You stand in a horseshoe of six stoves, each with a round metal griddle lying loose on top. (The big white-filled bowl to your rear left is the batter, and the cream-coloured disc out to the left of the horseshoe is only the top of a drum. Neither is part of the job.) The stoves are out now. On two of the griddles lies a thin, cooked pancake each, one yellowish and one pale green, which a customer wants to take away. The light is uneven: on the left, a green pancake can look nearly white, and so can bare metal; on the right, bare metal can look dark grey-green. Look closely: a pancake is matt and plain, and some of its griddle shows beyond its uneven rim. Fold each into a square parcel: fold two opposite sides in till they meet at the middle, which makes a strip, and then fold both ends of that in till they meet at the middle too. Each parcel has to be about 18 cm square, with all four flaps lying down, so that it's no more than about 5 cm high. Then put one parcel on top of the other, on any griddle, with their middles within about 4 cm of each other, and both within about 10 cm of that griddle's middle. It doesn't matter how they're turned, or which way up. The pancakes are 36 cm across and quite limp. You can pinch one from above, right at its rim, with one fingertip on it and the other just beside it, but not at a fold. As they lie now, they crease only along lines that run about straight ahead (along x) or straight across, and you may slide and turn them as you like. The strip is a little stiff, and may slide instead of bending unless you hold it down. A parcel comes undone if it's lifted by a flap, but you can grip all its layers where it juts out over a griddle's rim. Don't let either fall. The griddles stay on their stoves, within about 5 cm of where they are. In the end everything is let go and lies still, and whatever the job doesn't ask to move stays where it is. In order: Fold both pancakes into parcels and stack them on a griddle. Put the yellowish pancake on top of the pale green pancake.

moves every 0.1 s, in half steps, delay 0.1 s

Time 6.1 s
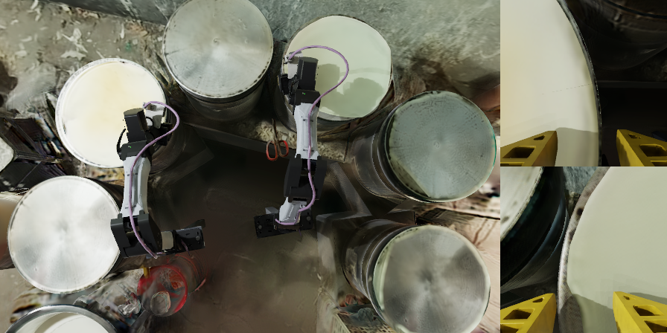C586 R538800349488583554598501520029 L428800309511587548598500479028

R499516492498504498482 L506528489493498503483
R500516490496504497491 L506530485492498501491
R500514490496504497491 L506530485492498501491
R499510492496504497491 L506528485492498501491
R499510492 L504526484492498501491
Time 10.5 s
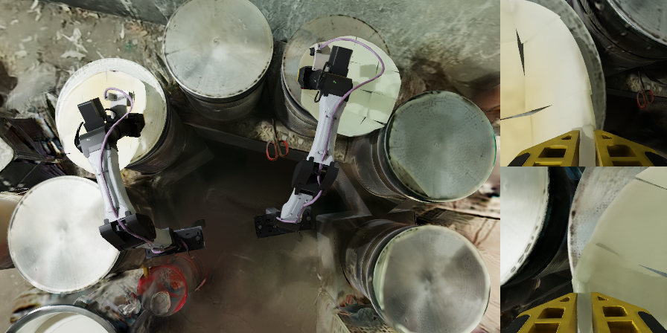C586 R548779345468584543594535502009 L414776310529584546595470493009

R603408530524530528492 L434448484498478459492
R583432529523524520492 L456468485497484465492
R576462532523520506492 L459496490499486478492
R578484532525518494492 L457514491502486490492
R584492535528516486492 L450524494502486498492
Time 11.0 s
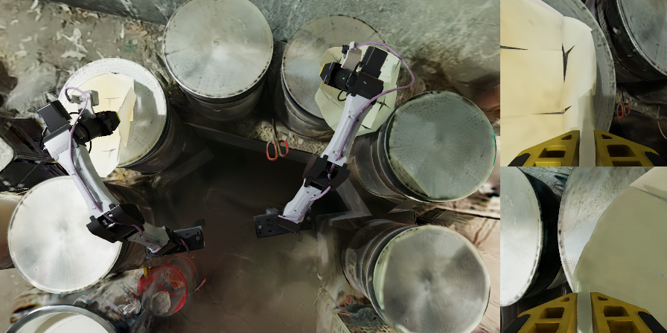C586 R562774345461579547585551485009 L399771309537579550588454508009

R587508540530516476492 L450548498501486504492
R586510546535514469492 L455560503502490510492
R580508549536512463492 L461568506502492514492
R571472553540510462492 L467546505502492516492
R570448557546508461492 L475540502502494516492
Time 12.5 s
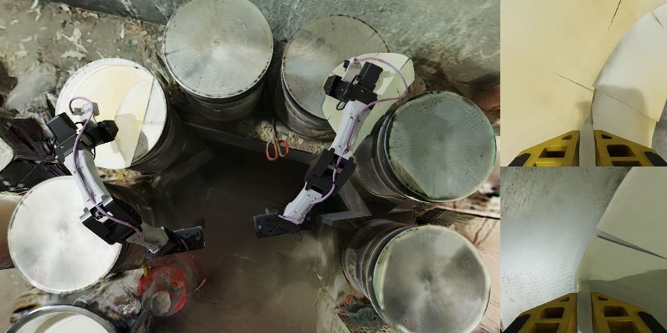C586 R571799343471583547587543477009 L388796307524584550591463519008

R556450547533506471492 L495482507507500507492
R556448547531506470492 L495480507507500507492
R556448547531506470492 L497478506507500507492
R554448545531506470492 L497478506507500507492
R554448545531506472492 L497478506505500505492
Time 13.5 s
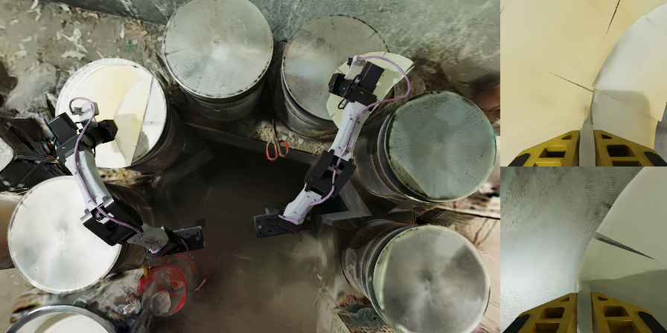C586 R576797346482583553591534477009 L388795307521583551592465518008

R503476521512498498492
R498488514508498499492
R497492510
R495494507
R493496505
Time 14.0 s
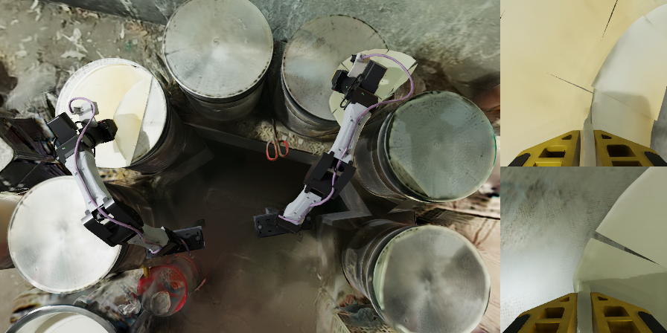C586 R578794348485580558592533479009 L388794307520583552592466518008

R493496503
R495496503
R496496501
R498496502
hold
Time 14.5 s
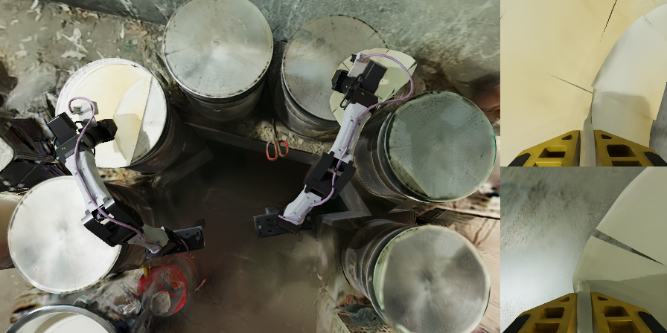C586 R578793349485580559592533479009 L388794308520583552592466518008

hold
hold
hold
hold
hold
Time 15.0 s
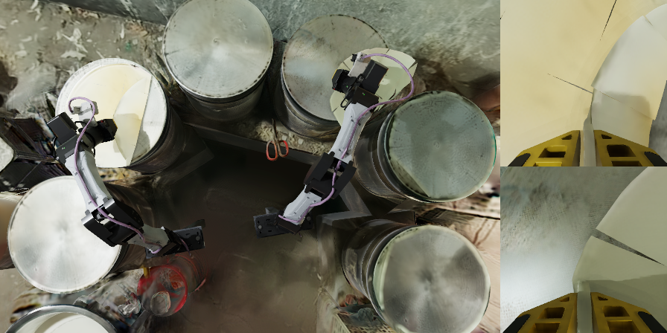C586 R578793349484579559592534479009 L388794308520583552592466518008

hold
R483494504497496491492 L500502500500500500532
R467486505496492483492 L500502500500500500532
R450482507494490473492 L500502498500500500524
R440478509495486467492 L500504498
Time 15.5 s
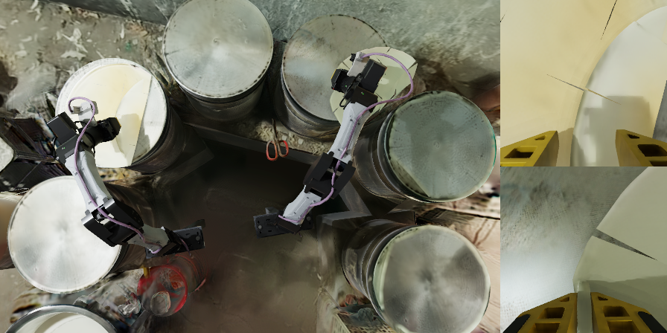C586 R577793349486580558593531479009 L388794308520583553592466518039

R434476510497482467492 L491476493499504506500
R447486502495484467492 L479448489500508512500
R477500492494492471492 L476438488500508514500
R486510488492494471492 L469436479501512518500
R482516483490494472492 L459444463497514522500
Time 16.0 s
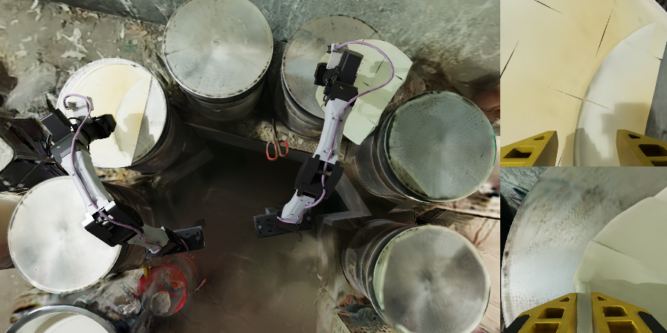C586 R563787352490581558598517493009 L386785310517582555595471514039

R485520481490494474492 L459456461495512519500
R472524482491488476492 L449454460496514524500
R471526477491486476492 L447458460496518526500
R481526479493488481492 L457474465495514521500
R479526479495484483492 L451474464496516524500
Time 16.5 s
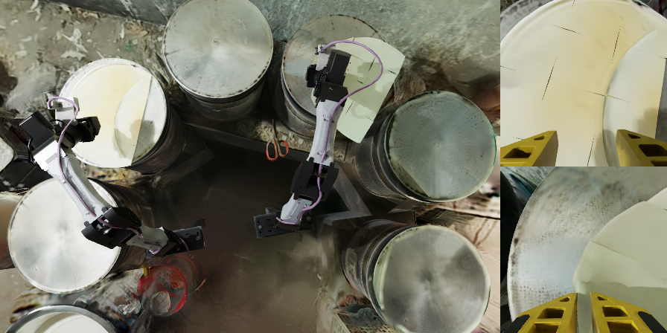C586 R556787351494582557600507501009 L377773306508582556599486506039

R473526476496480487492 L449476462494518525500
R475526478496482489492 L456478469495516519500
R465528476495476491492 L471490475494510513500
R460530474497472493492 L493508481493506503500
R454538467497466493492 L500518484492504499500
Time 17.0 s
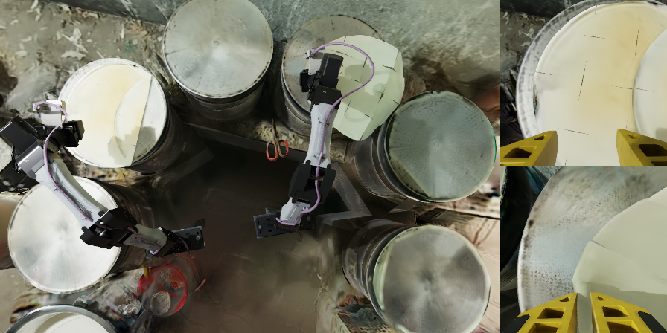C586 R551789348491583555599502513009 L369766303500582557600500499039

R453540464497462495492 L500516488494502499500
R467530475497470495492 L500516488494502497500
R471530475499472496492 L500516488494502497500
R476532474497474495492 L500516490494500497500
R474536470497474495492 L497514491
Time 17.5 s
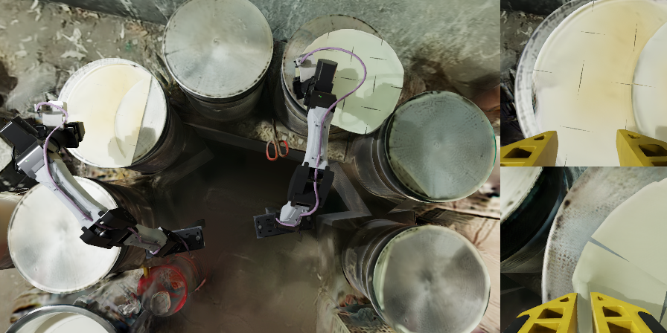C586 R545792345482582554596501530009 L369766302501583556600501497039

R482532475495480495492 L497512493
R484528475495484495492 L499508496
R485528478494484497492 L500504498
R484530473494484497492
R484532473494484497492
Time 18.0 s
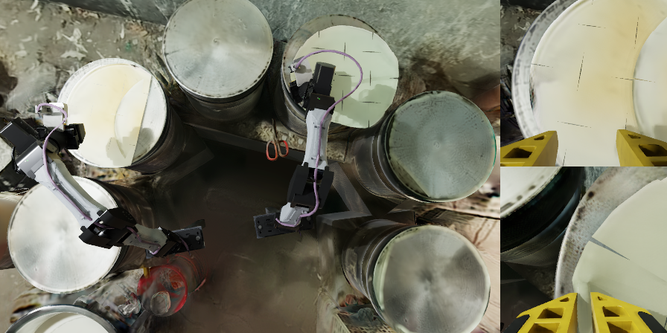C586 R542795342476582552591500542009 L369768301502584554600499498039

R484534471492484497492
R486530474492486497492
R489526478492490497492
R491526478492494497492
R495526479492496499492
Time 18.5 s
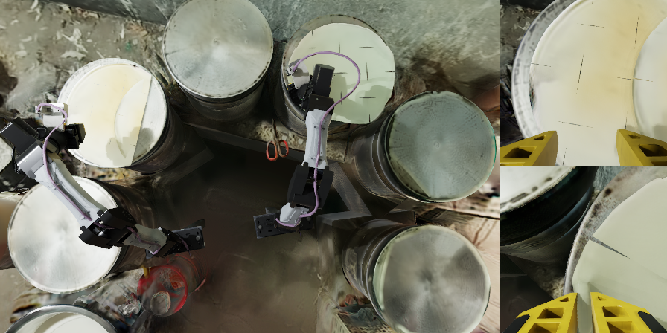C586 R540796341472582551587499549009 L369768301502584554600499498039

R495526479492498499492
R497524479492498499492
R498520484492500499492
R500512490494500497492
R501508492
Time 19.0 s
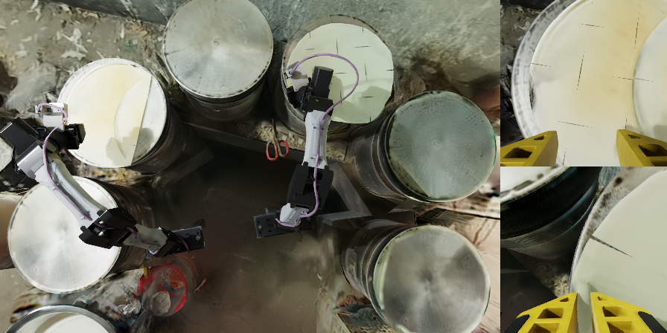C586 R539798339472583549586500550009 L369768301502584554600499498039

R501508492
R503508492
R505504495
R505502497
hold
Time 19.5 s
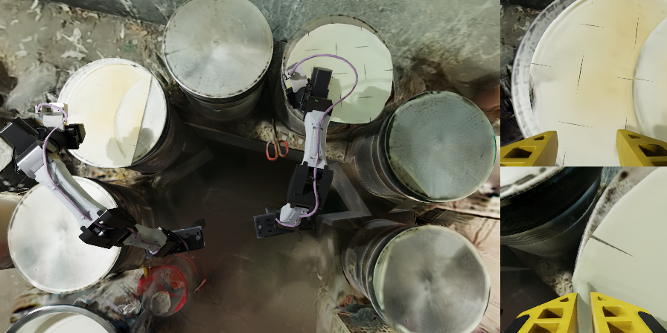C586 R539799338472583547586501551009 L369768301502584554600499498039

hold
hold
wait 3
R502494502503502507492 L478516513
R504486503506502513492 L456534524496500499500
R504480503509504520492 L436550535494498501500
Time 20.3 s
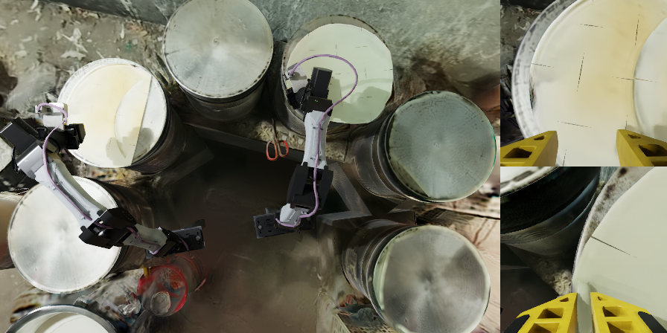C586 R539799338472584547586500550009 L368769301502584554600499498039

R501480506509502520492 L443544528494498501500
R503476509511504522492 L446544520494498501500
R500474510513502522492 L442536523496498501500
R502470510514504526492 L431538530495498503500
R500472510513502522492 L446540520494498499500
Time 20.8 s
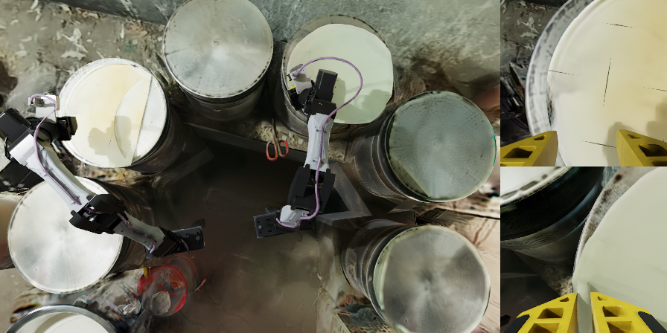C586 R540797337466580550587506549009 L357777309501585552600500499039

R502468510513504522492 L455556513490498497500
R502466510514504524492 L457560514490498497500
R504464511516504527492 L448564522490498498500
R504468511513502522492 L461556514490500498500
R506464511513502522492 L482566501490500497500
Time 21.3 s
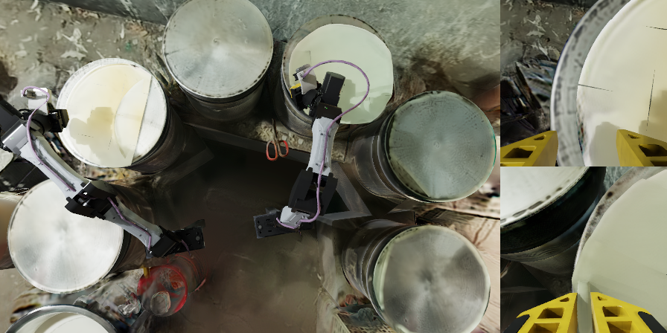C586 R542793338460573556588512547009 L346786316498586551600502500039

R509460509513504522492 L504568488489500492500
R510456512515504522492 L503554494
R509458509515504521492 L489512508507500509500
R507460509513504520492 L484482514512500514500
R500500500500500500492 L500500500500500500500
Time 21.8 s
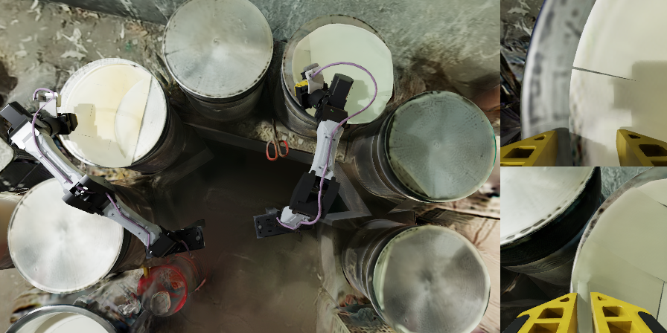C586 R544789338457567560588517544009 L347803314506590542600494501039

R500500500500500500492 L500500500
hold
L504506501
L507516497
L507518497
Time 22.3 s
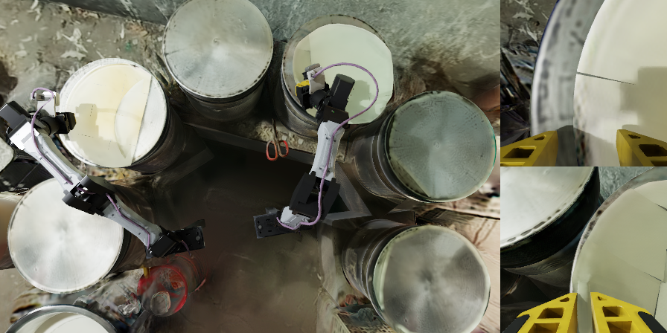C586 R544788338456566561588518543009 L347801315504590544600495501039

L504518499498500498460
L502516498500500500460
L500510500500500500482
L502508498500500500492
L502508498500500500492
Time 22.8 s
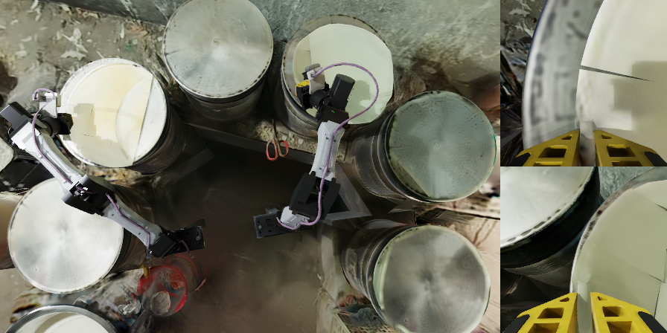C586 R544788338456566561588518543009 L347803314505590543600494501008

L502508498500500500492
L502508498
L502508498
L502506498
L502506498
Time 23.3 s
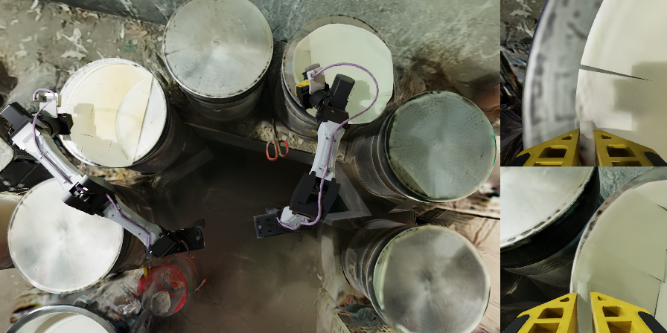C586 R544788338456566561588518543009 L347803314505590543600495501008

L502506498
L502506498
L500506498
L500506498
L502506498
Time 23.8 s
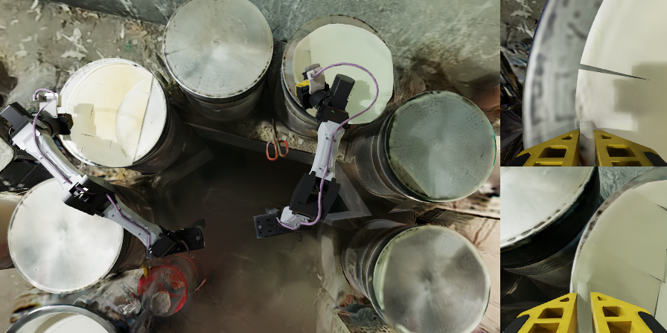C586 R544788338456566561588518543009 L347803314504590543600495501008

L502506498
L502506498
R511470506508502513492 L502482500507502509492
R523440510514506526492 L504460503515502522492
R543408513517510535492 L507434505523504534492
R558382517517512537492 L507408505528506541492
R566378518514512541492 L516378513530508545492
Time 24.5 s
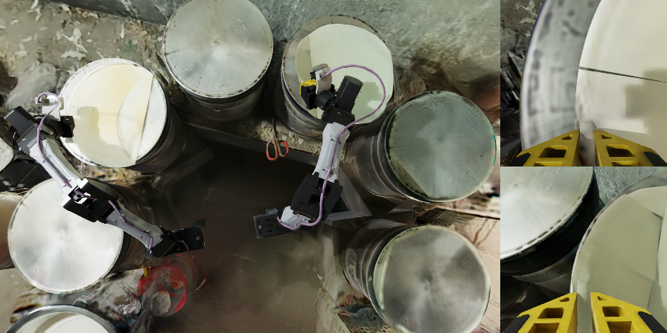C586 R549782338452559565587526541009 L349802312499588547600501501008

R567392514509512546492 L523344520533512548492
R540446504500506538492 L510350526532510543492
R534486503493512533492 L512346524530510541492
R534504505492520527492 L518358517526506538492
R539502508495524521492 L523372510521506534492
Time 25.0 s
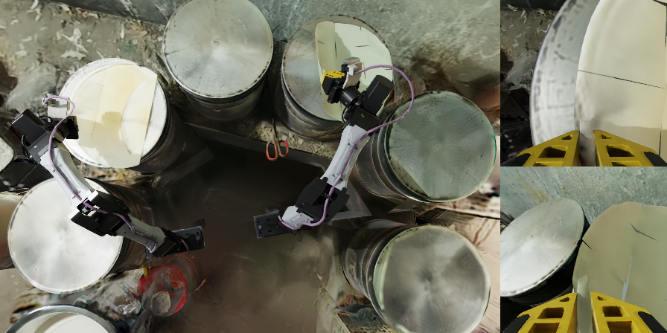C586 R561765340449544574585539536009 L356789312488583555599517496008

R551506510496532514492 L536368505522506542492
R559504511497540508492 L544362505525506548492
R551498512498536502492 L536376503523506546492
R551500512497538495492 L542388506526512542492
R553500512495540491492 L548406503525518538492
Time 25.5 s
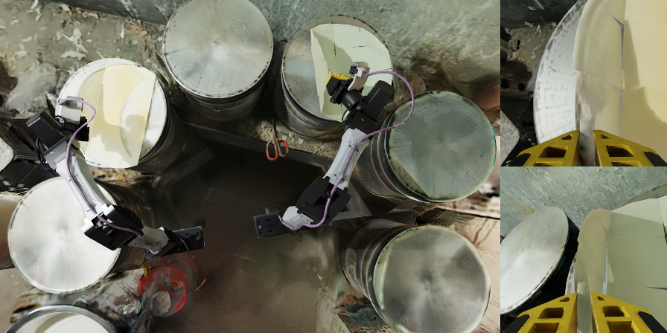C586 R567770341457544579585549519009 L367779310479578559595531492008

R551506510493538491492 L553426498521520532492
R549516508489538490492 L554444502517524523492
R547524509485538490492 L547462507514526516492
R543526507485536490492 L542474506510526512492
R542536506483534489492 L541496508508526503492
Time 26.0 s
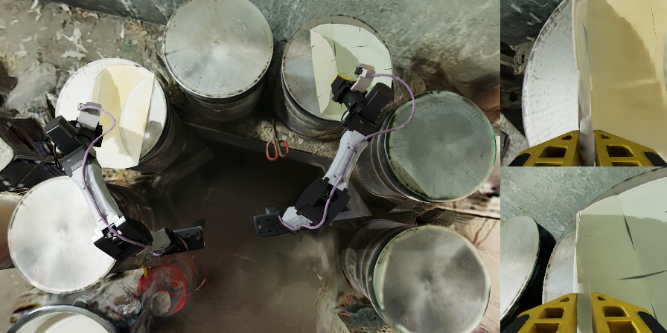C586 R572774341472551581588548501009 L377780307480577561591538482008

R538546506481534489492 L537500510506524499492
R535552507482532487492 L533502511507522497492
R531542507485526490492 L522492514506516499492
R529544508487520490492 L516498515505512495492
R529546508489518490492 L512502516505510493492
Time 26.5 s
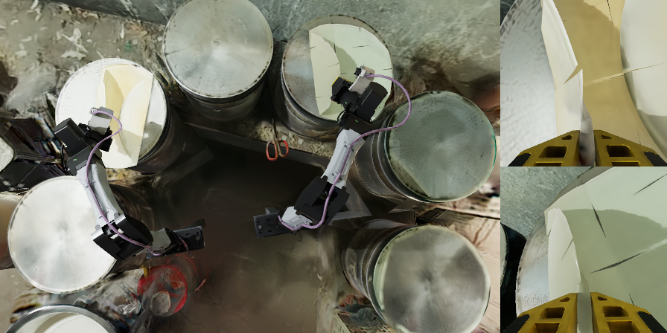C586 R576781341487561578589542482009 L384788306490581558590532470008

R525554508489514490492 L510504516505510493492
R523552508489512490492 L508498513505508493492
R521544509491512491492 L508492513507508495492
R521536511495510491492 L506488513507506495492
R519532511495510491492 L506486513507506495492
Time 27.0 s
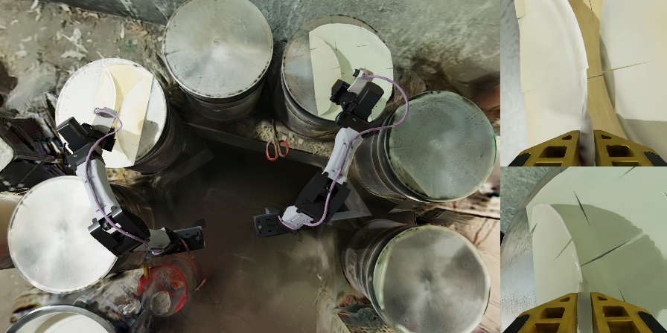C586 R578788341492566575589539475008 L386794306497583555591525466008

R521532511495510491492 L506486513507506495492
R519532511495510491492 L504486513507506495492
R517530509495508493492 L502480514509506497492
R515524508497508493492 L500474514510506500492
R515520508497506495492 L498468516512504502492
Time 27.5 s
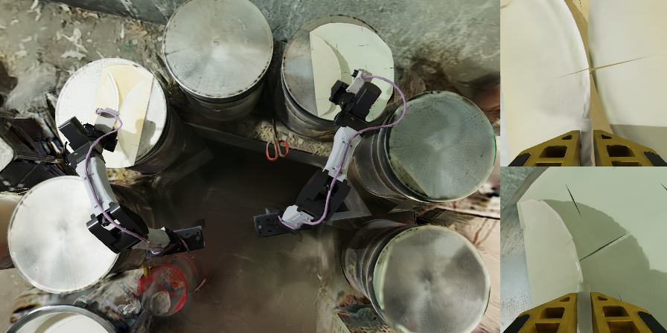C586 R579791341495567574589536473008 L387798306501585553591520465008

R515516508499506496492 L498464516512504502492
R513516508499506496492 L498464516512504502492
R513514508499506496492 L498464516512504502492
R513516508499506496492 L496466516512504502492
R511514508499504496492 L494468513512502504492
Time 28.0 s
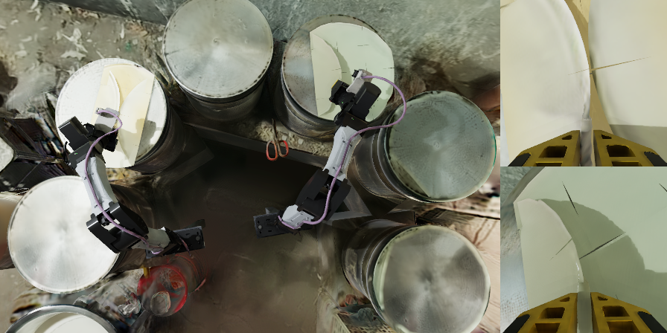C586 R579792341497568574589535472008 L387798306503585553591520464008

R507508505 L495474509510502503492
R503500505 L495480505506500503492
R502496502 L495482505505500505492
R502496502 L495482505505500505492
L498488502
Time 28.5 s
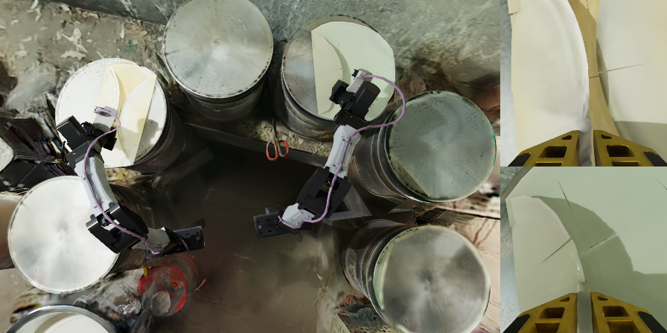C586 R580794342499568573589534470008 L387795307503583556591521463008

L498492502
hold
hold
L500504498
L500504498
